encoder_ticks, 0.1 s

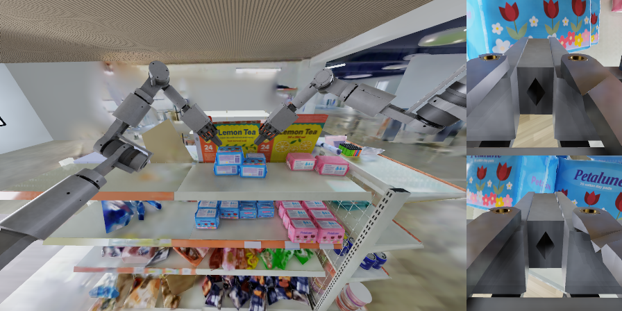R joints 21 56 11 -51 115 78 36, 721 -113 554, 23 59 -78, 18 -81 -56, 0. L joints -15 79 -57 -42 -77 100 -53, 716 85 552, 11 -61 -79, -6 -79 61, 0. Torso joints 138. Base. Camera 96 -1 779, 90 2 -44, 1 -100 -1
2292,2686,2169,1466,3361,2940,2461,0,1875,2950,1396,1570,1167,3184,1446,0,138,0,0,2048

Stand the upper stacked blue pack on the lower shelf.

2292,2686,2170,1466,3362,2940,2460,0,1875,2950,1396,1570,1167,3184,1446,0,138,5,9,2048
